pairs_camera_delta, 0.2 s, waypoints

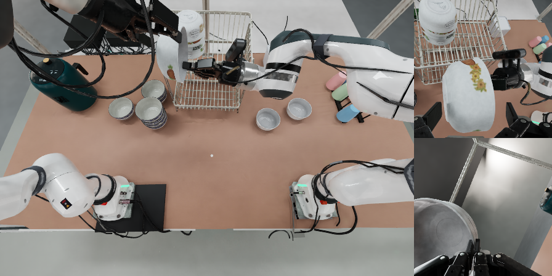R -67 -232 518, -98 -10 -19, -18 -6 98, 6. L -99 -230 384, 45 -6 89, 88 16 -44, 89. Camera 936, -2 -36 -93

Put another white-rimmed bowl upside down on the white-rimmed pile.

R: position x=-1 y=+1 z=+0 rotation rx=+0.1 ry=+0.4 rz=-0.5 grip=-6 | L: position x=-1 y=+1 z=+12 rotation rx=+0.3 ry=-0.5 rz=+0.1 grip=+1
